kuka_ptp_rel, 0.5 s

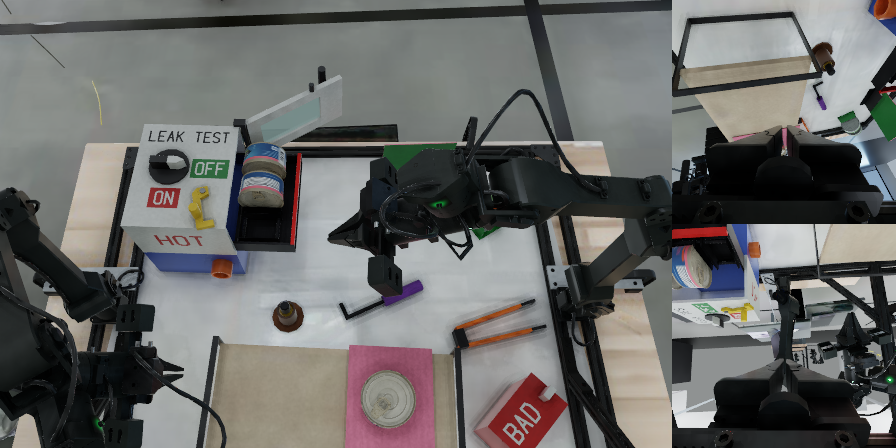R joints 4 93 105 -42 4 6, -11 10 385, 2 86 -51, -100 5 5, 0. L joints -58 81 85 -83 -35 -50, -171 243 272, 16 -57 -81, 98 -3 21, 0. Camera -304 9 1034, 43 0 -90, -1 -100 -1

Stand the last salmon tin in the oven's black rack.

R: PTP_REL {A1 13.34, A2 -0.73, A3 -11.98, A4 1.03, A5 0.37, A6 -9.33}
